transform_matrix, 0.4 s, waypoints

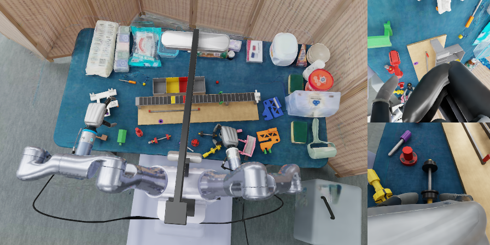R 261 -137 17, 9 70 -71, 99 -2 10, 37, tips -13 96 122, -23 133 135, -28 81 85, -45 82 78, -63 85 73. L 288 341 180, 36 -57 -74, 92 11 37, 103, tips 0 65 143, 9 159 147, 16 84 79, 34 89 74, 51 87 66. Camera -70 -10 1304, 29 3 -96, 9 -100 0
right matrix: -0.058 0.994 0.088 0.261 0.711 -0.020 0.703 -0.137 0.701 0.103 -0.706 0.017; gripper: 0.037; thumb: -0.013 0.096 0.122; index: -0.023 0.133 0.135; middle: -0.028 0.081 0.085; ring: -0.045 0.082 0.078; little: -0.063 0.085 0.073
left matrix: 0.132 0.922 0.363 0.288 0.815 0.107 -0.569 0.341 -0.564 0.371 -0.738 0.180; gripper: 0.103; thumb: 0.000 0.065 0.143; index: 0.009 0.159 0.147; middle: 0.016 0.084 0.079; ring: 0.034 0.089 0.074; little: 0.051 0.087 0.066

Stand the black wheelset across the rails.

right matrix: -0.057 0.995 0.087 0.262 0.707 -0.022 0.707 -0.135 0.705 0.102 -0.702 0.015; gripper: 0.000; thumb: -0.011 0.099 0.117; index: -0.023 0.128 0.134
